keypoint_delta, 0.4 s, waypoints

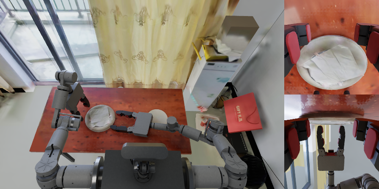R -179 1258 592, -94 24 24, -25 -1 -97, 106. L -440 1258 661, 7 100 -1, 30 -1 96, 106. Camera 1295, 2 83 56, 100 -2 0

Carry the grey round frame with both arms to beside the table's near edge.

R498513499500498501498498502 L503511499499499500499500501
